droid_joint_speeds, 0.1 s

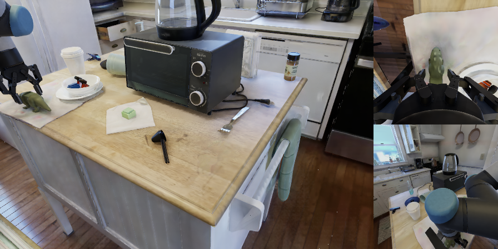R joints -149 -70 115 -128 -103 -59, 381 321 45, 0 -25 -97, 100 2 0, 62. Camera 10 -547 411, 71 44 -55, 51 -86 -4

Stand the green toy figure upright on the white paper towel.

[-0.10, -0.33, -0.08, 0.30, 0.14, -0.12, 0.27]
